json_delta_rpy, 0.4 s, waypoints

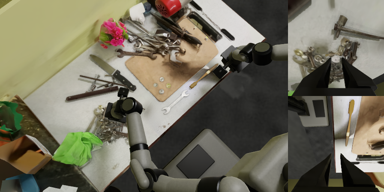R 332 -279 123, 0 0 -100, 100 -2 0, 24. L 505 202 12, -1 0 -100, -83 -55 1, 30. Camera 240 294 1238, 21 -19 -96, -67 -74 0

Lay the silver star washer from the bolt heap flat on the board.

{"right": {"position": {"x": -0.2, "y": 0.0, "z": -0.1}, "grip": 0.28}, "left": {"position": {"x": 0.8, "y": 0.6, "z": -0.5}, "rotation": {"roll": 0.0, "pitch": -0.2, "yaw": 0.1}, "grip": 0.28}}
